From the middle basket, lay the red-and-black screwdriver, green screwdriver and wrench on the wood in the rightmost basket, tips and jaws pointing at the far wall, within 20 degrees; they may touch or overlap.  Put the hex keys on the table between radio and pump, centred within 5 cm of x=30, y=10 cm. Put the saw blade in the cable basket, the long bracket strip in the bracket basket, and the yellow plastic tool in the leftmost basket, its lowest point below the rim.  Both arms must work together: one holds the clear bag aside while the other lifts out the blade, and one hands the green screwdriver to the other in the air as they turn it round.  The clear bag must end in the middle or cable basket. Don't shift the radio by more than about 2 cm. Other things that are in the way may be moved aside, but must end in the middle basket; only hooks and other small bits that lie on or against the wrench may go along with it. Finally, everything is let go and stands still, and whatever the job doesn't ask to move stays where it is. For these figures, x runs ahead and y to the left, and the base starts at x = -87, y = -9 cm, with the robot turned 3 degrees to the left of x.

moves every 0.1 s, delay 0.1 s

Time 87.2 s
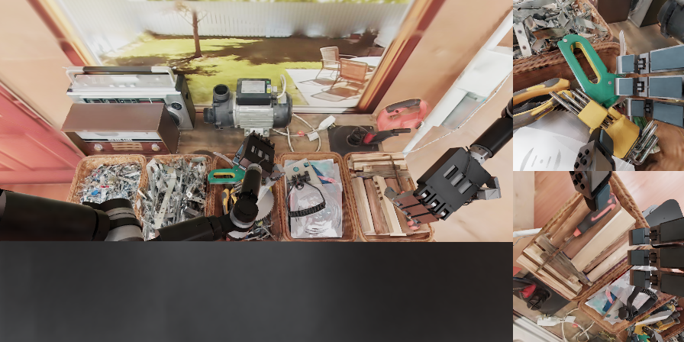C563 R619666311508592538599488508060e669606280 L497701347456586474457505590030e434627269 E500563

L501501498
L501501498
L501501498
L500502499
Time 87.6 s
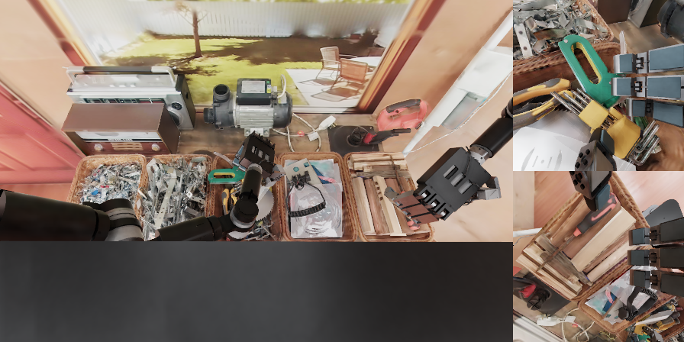C563 R619666311508592538599488508060e669606280 L496701347455586474458505590026e434627269 E500563

L500502499
L501501498
L501501498
L501502499
L500502499
L501501498
L501501498
hold
L500499499
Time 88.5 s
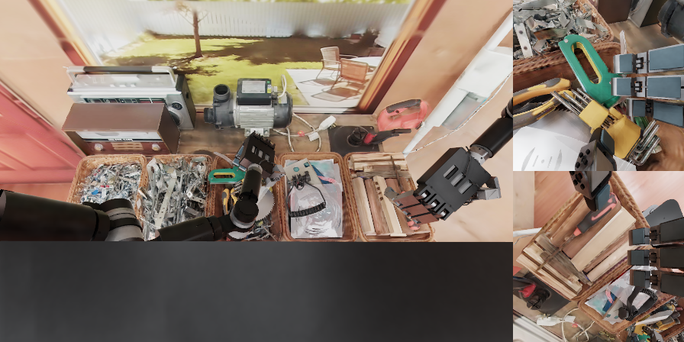C563 R619666311508592538599488508060e669606280 L497701347455586474458506590025e434627269 E500563

L500497499
L500495499
L499494500
L497494501
